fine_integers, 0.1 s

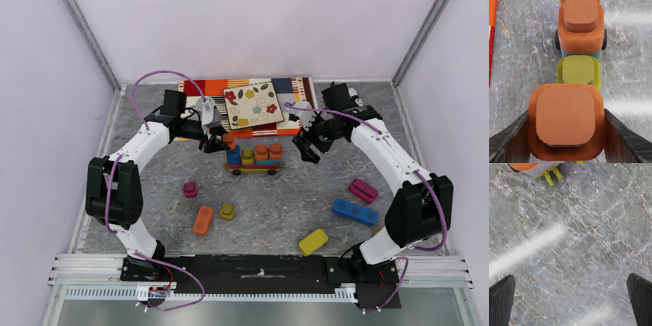R 329 -159 159, 29 49 -82, 86 -51 0, 74. L 355 90 164, 6 -94 -33, -100 -4 -6, 42. Camera -167 8 951, 49 3 -87, 1 -100 -3
32862,-15861,15946,-23852,-13673,-7461,7371,35497,8951,16447,14670,-14812,11051,4162

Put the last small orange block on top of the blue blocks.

32845,-15863,15926,-23852,-13673,-7452,7424,35377,8254,15930,14463,-14939,10896,2360
